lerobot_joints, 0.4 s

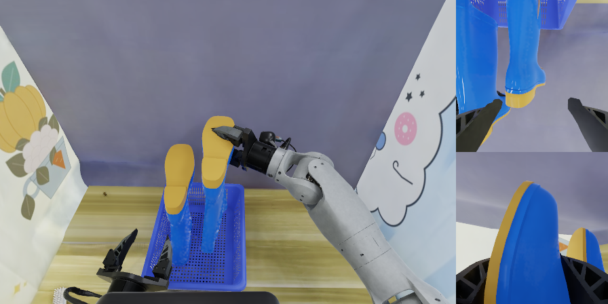R joints -51 -54 54 -90 133 33 -6, 563 1 357, 49 87 4, 18 -6 -98, 52. L joints 105 -25 -39 -136 156 22 -54, 350 134 231, 98 -20 2, 20 98 -9, 82. Camera 25 -23 785, 75 -2 -67, 0 -100 3
{"right_j1.pos": -51.3, "right_j2.pos": -53.7, "right_j3.pos": 53.7, "right_j4.pos": -89.7, "right_j5.pos": 133.3, "right_j6.pos": 32.8, "right_j7.pos": -5.6, "right_grip.pos": 63, "left_j1.pos": 104.7, "left_j2.pos": -25.2, "left_j3.pos": -38.8, "left_j4.pos": -135.8, "left_j5.pos": 155.9, "left_j6.pos": 22.1, "left_j7.pos": -54.5, "left_grip.pos": 100}

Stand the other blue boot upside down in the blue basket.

{"right_j1.pos": -53.1, "right_j2.pos": -54.6, "right_j3.pos": 52.8, "right_j4.pos": -86.4, "right_j5.pos": 129.3, "right_j6.pos": 34.1, "right_j7.pos": -0.1, "right_grip.pos": 14, "left_j1.pos": 104.7, "left_j2.pos": -25.2, "left_j3.pos": -38.8, "left_j4.pos": -135.8, "left_j5.pos": 155.9, "left_j6.pos": 22.1, "left_j7.pos": -54.5, "left_grip.pos": 100}
